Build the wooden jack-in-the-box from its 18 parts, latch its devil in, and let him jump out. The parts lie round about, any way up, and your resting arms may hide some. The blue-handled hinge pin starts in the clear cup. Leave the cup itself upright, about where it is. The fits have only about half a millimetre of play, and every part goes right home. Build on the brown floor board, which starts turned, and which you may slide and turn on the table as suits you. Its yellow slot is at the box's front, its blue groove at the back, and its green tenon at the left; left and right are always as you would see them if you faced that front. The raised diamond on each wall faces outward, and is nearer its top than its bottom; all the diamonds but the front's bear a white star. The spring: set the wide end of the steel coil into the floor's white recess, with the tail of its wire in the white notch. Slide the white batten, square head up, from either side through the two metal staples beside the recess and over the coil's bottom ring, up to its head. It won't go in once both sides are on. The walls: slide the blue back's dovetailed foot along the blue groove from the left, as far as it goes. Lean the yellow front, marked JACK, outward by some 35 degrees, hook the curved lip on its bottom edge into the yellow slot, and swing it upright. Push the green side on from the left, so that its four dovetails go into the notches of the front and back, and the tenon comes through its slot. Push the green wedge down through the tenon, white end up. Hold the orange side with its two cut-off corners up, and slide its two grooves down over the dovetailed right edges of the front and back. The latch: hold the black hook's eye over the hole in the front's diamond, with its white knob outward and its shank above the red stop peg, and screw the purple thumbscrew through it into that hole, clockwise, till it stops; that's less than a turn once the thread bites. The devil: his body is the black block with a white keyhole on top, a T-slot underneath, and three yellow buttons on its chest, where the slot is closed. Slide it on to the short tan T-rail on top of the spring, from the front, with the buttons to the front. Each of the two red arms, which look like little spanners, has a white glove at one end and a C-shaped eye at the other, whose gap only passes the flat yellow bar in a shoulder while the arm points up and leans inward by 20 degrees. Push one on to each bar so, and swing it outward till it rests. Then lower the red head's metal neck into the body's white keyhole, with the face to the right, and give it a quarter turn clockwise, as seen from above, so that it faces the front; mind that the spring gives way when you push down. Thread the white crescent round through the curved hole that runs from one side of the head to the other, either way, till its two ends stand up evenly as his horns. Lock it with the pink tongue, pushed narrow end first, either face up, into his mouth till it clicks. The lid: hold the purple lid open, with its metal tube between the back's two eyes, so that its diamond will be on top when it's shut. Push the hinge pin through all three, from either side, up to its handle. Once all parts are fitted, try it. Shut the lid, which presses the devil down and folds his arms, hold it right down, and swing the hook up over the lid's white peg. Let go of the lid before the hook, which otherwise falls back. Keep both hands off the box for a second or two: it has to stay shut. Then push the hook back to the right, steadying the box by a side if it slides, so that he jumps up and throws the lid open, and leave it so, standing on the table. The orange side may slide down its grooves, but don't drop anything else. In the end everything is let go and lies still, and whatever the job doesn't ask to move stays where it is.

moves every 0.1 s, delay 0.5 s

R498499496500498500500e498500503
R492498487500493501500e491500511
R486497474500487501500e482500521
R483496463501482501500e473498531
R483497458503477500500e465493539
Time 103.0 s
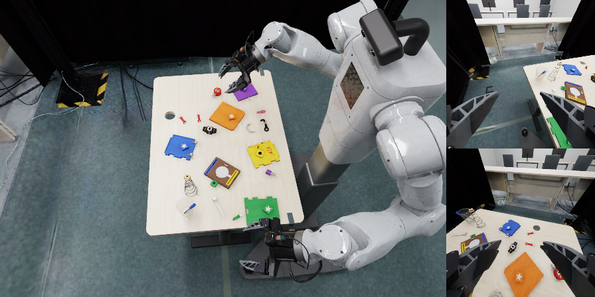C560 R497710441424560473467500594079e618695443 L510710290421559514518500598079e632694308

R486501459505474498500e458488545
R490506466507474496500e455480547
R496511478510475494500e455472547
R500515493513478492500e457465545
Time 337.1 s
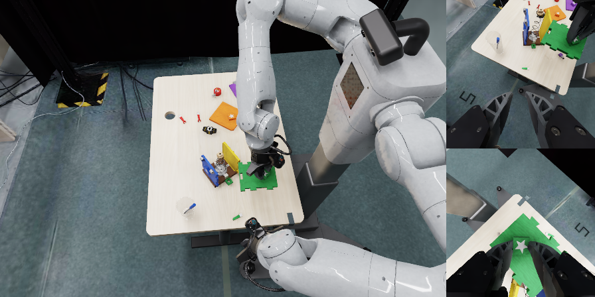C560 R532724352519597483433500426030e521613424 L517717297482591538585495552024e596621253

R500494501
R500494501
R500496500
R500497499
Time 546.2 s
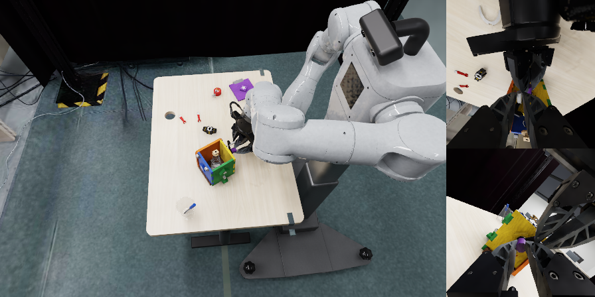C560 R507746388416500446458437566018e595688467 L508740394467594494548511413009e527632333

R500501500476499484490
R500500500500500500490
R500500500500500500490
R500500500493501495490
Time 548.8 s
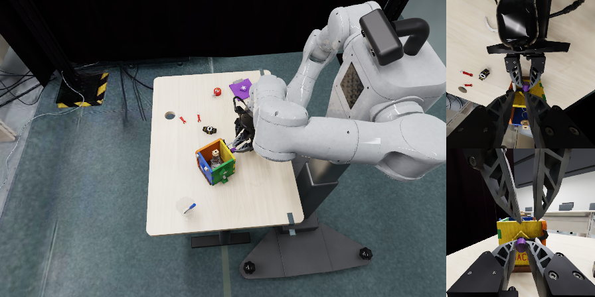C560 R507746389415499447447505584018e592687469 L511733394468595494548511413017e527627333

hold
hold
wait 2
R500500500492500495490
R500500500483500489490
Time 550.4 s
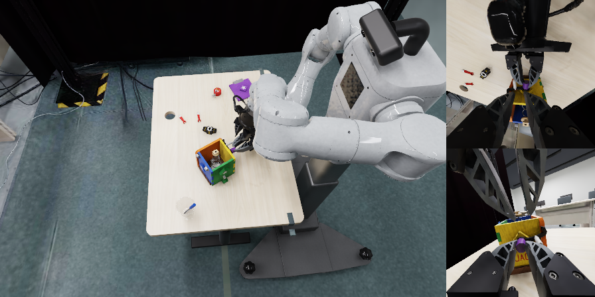C560 R507746389415500447448520583018e591687469 L510732394468594494548511413017e527627332

hold
hold
R500500500503500502490
R500500500506500504490
R500500500504500502514
R500500500500500500509
R500500500500500500507
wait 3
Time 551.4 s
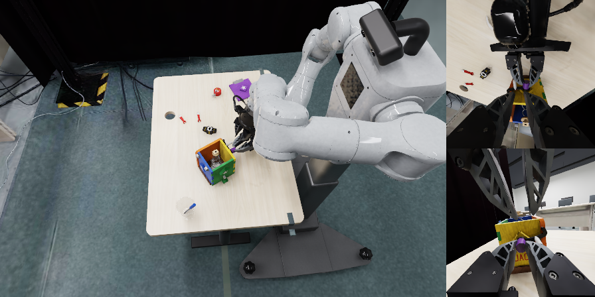C560 R507746389415499447448515584019e591687469 L510732394468594494548511413017e527627332

hold
hold
R504500502499500499500
R507500504498500499500
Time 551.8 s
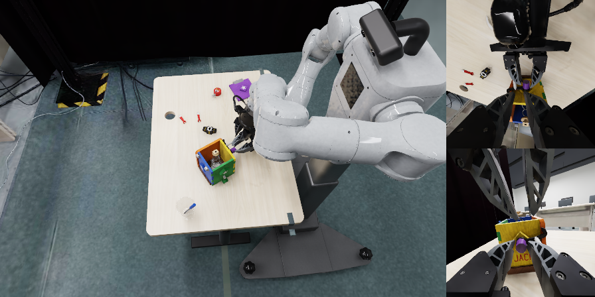C560 R507745389415499447448515584027e591687469 L510732394468594494548511413017e527627332

R508500505
R506501503499500499500e510500499
R505501502e512501499
R504500503
R505500502501500501500
R505499501
R504499503
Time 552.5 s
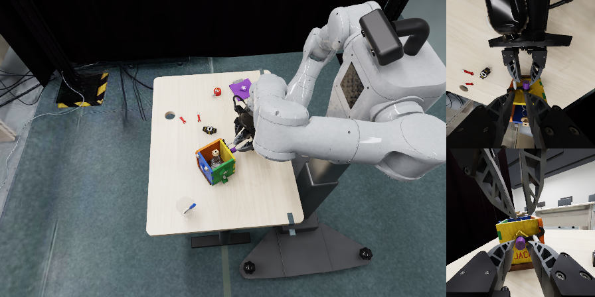C560 R509746390415499447448516584027e592686470 L510732394468594494548511413017e527627332

R504499503
R502499502e508500499
Re507501498
hold
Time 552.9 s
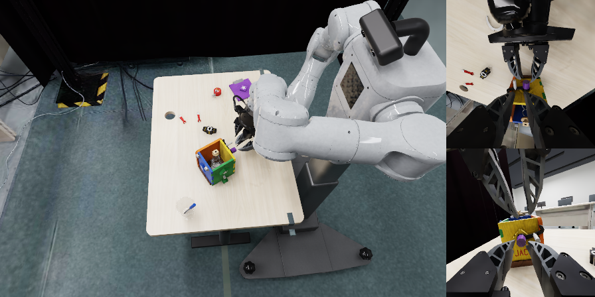C560 R511746391415500447448516584027e595686470 L510732394468594494548511413017e527627332

hold
hold
hold
hold
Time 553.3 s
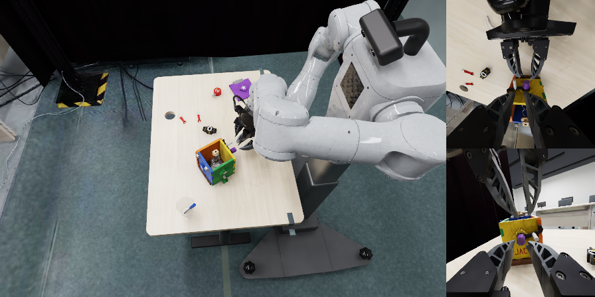C560 R512746392415499447447515584027e597686470 L510732394468594494548511413017e527627332

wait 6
R502499501501500500500 L501497500
R504498503501500499500 L502494500
R503492507502501494507 L504488494502498500500
R502487509502501490507 L506484488504496499500
R498483509502501489505 L505482479506494499500
R495485509503502487500e498475522 L504482473507493499500
R495487507503501490500 L504486475506494499500
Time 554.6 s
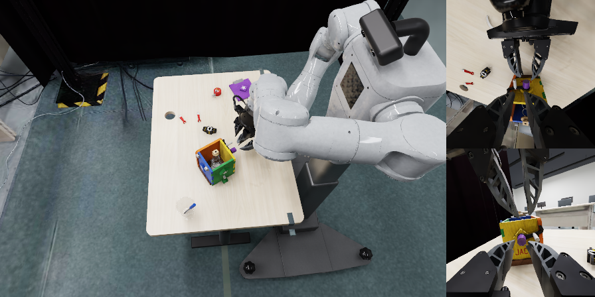C560 R513745392415500447447515584027e598685471 L510732394467594494548511413017e527626331

R494491509502502490500 L504487475507494499500
R491497512503503487500 L505486471508493499500
R491496509503502490500 L504489474506493499500
R489496511503502489500 L504492483504496499500
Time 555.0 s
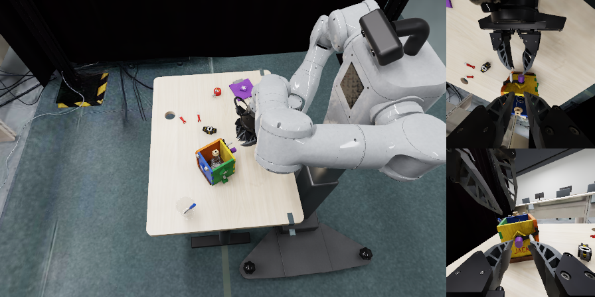C560 R513741395415514449452520585034e597678478 L511725388468595498555516418017e527623322

R488499515504504485500 L502493486504497499500
R484496516505505485500 L501496492503498499500
R484496515505505485500 L502499498
R483496515505505485500 L502500501e500495503
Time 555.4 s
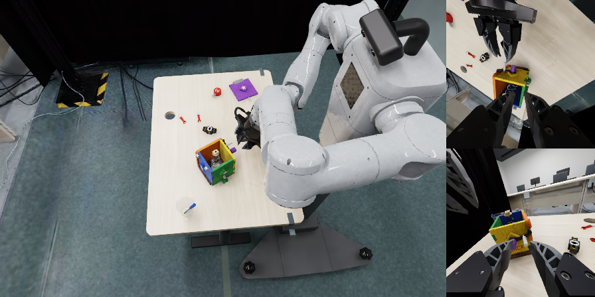C560 R510739398418531452459524588034e595670484 L512720376469595504563523426017e530621304

R483496516505506485500 L502500501e500494504
R483495516506506486500
R482495516506506486500
R481495515506507487500 L502501500
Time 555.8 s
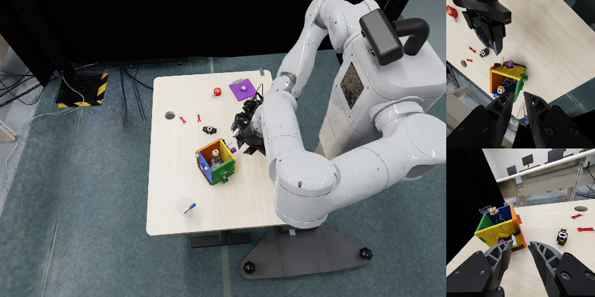C560 R506740404425552460470527591034e591665487 L512718371470595506566526430017e533621296

R480495515506508487500 L502501500
R482496514506509487500
R480495514506509488500e476515486
R482502513507508487500e473517483
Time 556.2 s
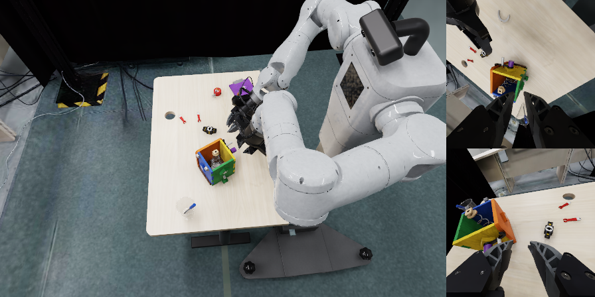C560 R502741411437572471484525596034e586664487 L512717372470595507566526430017e533619297

R483509513508508487500 Le499494505
R488514506505507490500 Le499493505
R492515502504505494500
R497515502503504495500
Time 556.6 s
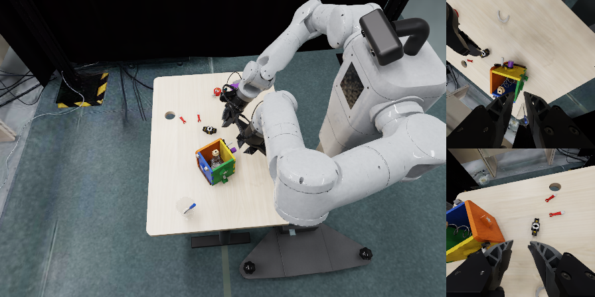C560 R497741418452587485501517599034e580670483 L513718371470595507566526430017e533619297

R499512501502503495500
R499510503502502496500
R499506501e492497499
R500505501501501498500e492495501
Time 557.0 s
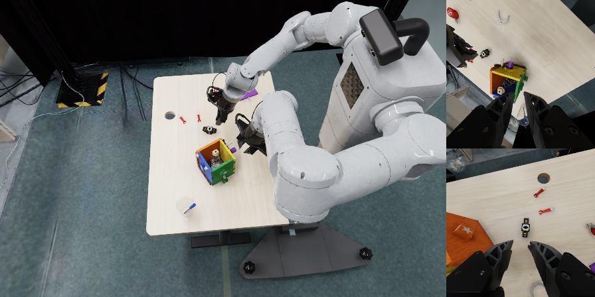C560 R491745422466594498513507599034e571676476 L513718371470595507566526430017e533617298

R499505503 Le500494505
R499505503502501499500 Le500493505
R500506502502501498500
R500506500
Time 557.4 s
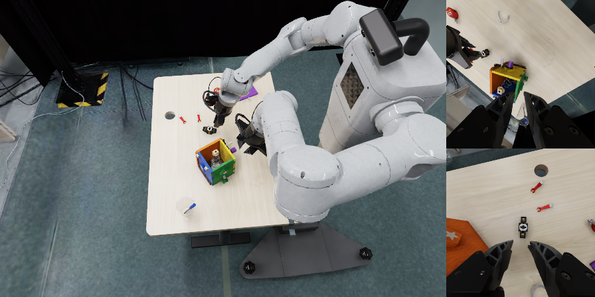C560 R491749423471596502517503599034e568679472 L513718371470595507566526430017e533617298

R500506501501501498500
R500504501e494495501
Re495494503
R500500503
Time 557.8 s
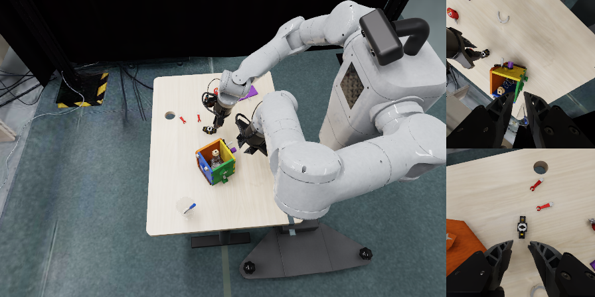C560 R490751423473596504518501598034e566678472 L513718372470595507566526430017e533616299

hold
hold
hold
hold
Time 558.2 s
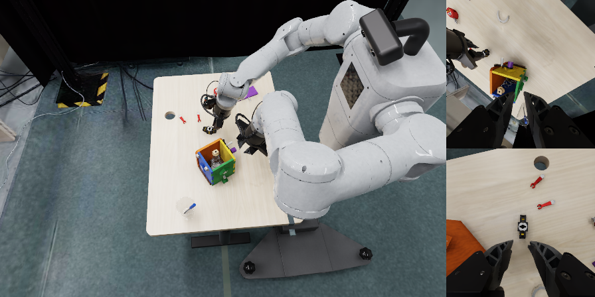C560 R490753423475597505519500598034e564678471 L513718371470595507566526430017e533615299

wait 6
R498506500
R497513500
R496519500500501500500
R497519500
R498517500
R499512500
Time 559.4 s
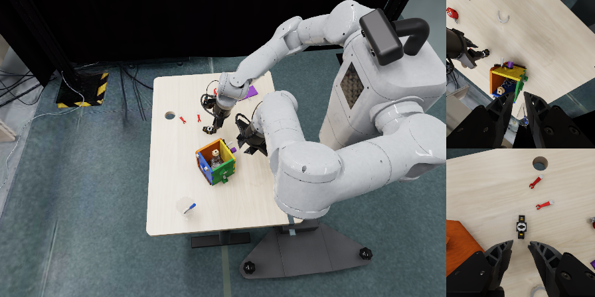C560 R490753424475597505519500598034e564678472 L513718371470595507566526430017e533615299

R499509500
R498508500
R498508499
R499506499
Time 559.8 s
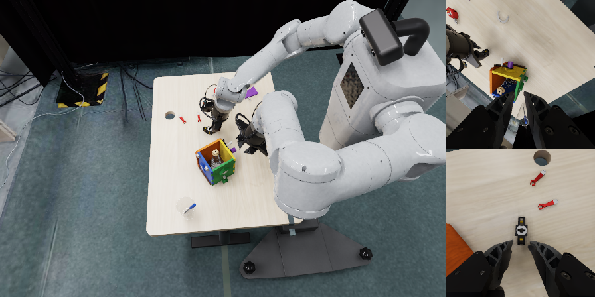C560 R488759424475597505520500598034e563679470 L513718371470595507566526430017e533615299

R499505499
R499505499
R499505499
R499505499
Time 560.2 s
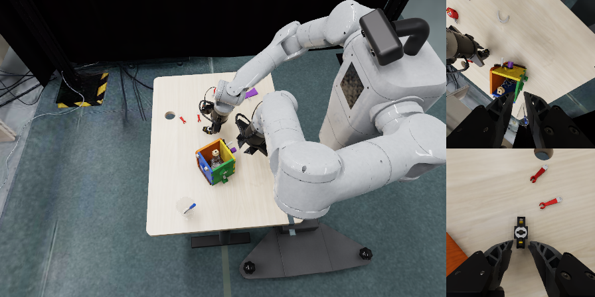C560 R488763424475597505520500598034e563680468 L513718371470595507566526430017e533615299

R499504499
R500502499500500500466
R500501499500500500466
R500500499500500500480
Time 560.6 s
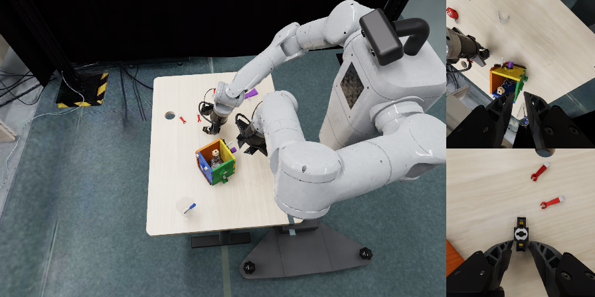C560 R487765424475597505520500598034e562681468 L513718371470595507566526430017e533615299

R500500499500500500485e497497502
R500500499500500500485
R500500500500500500485
hold
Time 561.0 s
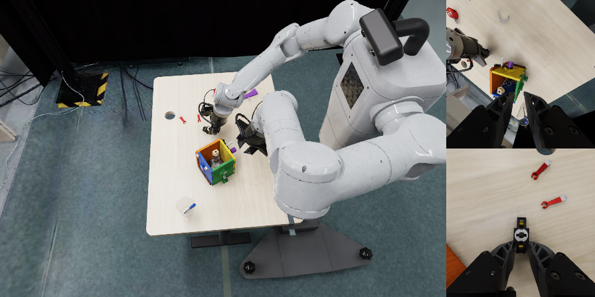C560 R487766424475597505520500598018e562681467 L513718371470595507566526430017e533615299

hold
hold
hold
R500496500 L498501499502499501540
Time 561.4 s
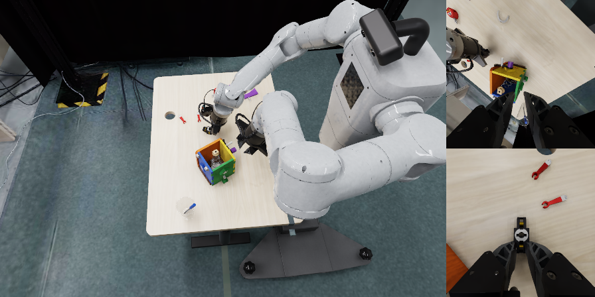C560 R487766424475597505520500598016e561681467 L513718371470595507566526430017e533615299

R500491500 L497502498503499502540
R499479502500499500490 L495505493507498504530
R498469503500498500490 L494506491511497506511
R496463506501495500490 L495508489511496505500
R496462508501493500490 L496509490511497505500
R495465509501494500490 L496508491510498504500
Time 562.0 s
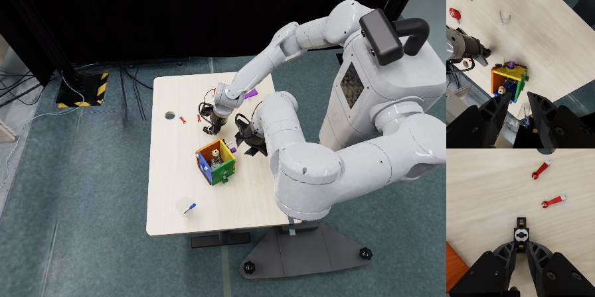C560 R487765424475597505521500598016e562680468 L512718372469595509566528430039e533616297

R496466510501494500490 L498508491509498503500e514510479
R497464511501492499490e493472517 L496506492510497504500e514510480
R496462513501492499490e492467518 L496507490510497504500
R495475510502495501490 L499506493506498502500
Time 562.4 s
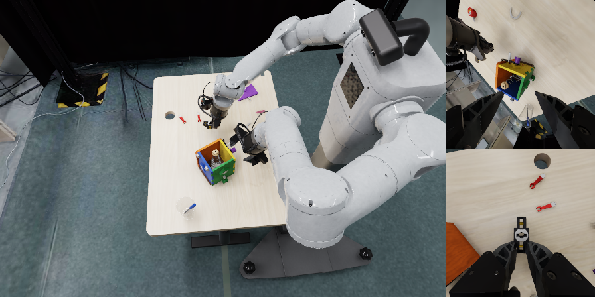C560 R488754425477597505516499599016e561676472 L508719369460589521565544438059e537622287

R496476508502493500490 L498506493507498502500
R500471507502489498490 L493505493511498505500
R496472508501492500490e496474510 L495508489509497503500
R497479502501489500490e494475508 L495509488510498503500
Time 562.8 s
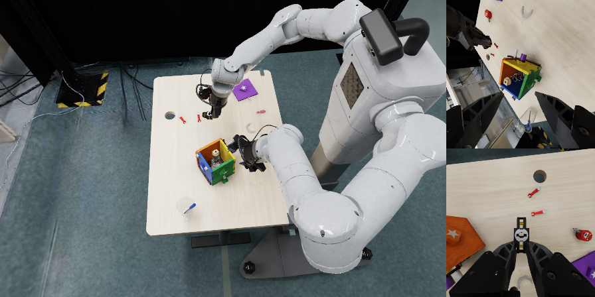C560 R488740429479598503506499600016e560668477 L506721366453582533563557447059e543627278

R500485500502485498490 L491508489514498506500
R500490493501483498490 L490512484515496506500
R500496490501482497490 L492513484515497505500
R502500487501481497490e477454500 L491513484515497505500
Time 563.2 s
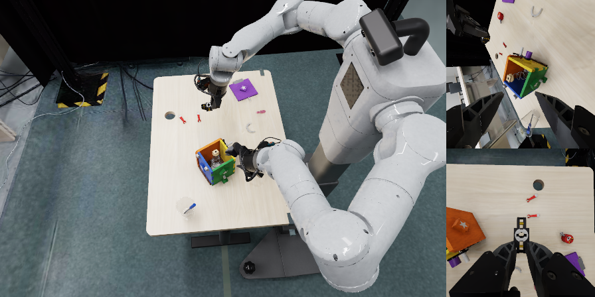C560 R487730432480598502494497600016e559660481 L503723364448574542561567457059e550632271

R499497494503481498490 L490512484516497505500
R498495495503481499490 L492512485514498504500
R497494494503481499490 L491511486512498504500
R498495492502481499490 L493508490509499503500
